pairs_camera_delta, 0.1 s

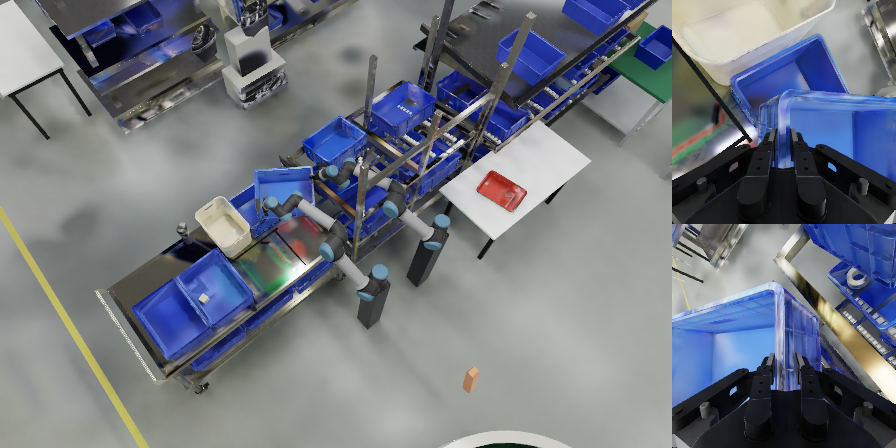R -166 -327 3507, -50 10 86, 86 17 48, 23. L -500 -110 3389, -32 10 94, -8 -99 8, 14. Camera 3835, 1 -45 -89

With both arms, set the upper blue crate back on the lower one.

R: position x=+0 y=+3 z=+11 rotation rx=+0.0 ry=+0.2 rz=+0.5 grip=+22 | L: position x=+0 y=-1 z=+2 rotation rx=+0.0 ry=+0.2 rz=+0.0 grip=-14
